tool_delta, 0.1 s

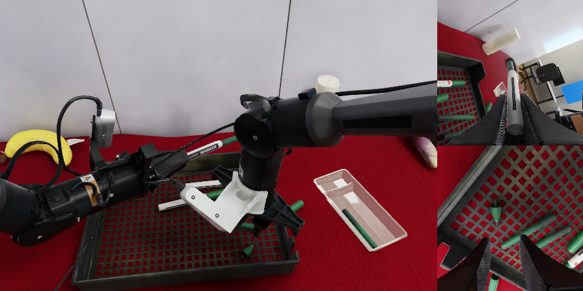R 41 493 326, -5 100 3, -75 -5 66, 27. L -77 395 387, 79 16 59, 37 -89 -26, 13. Camera 570, -2 69 73, 100 3 0

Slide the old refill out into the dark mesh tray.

R493503469494502505501 L498497500499500499487
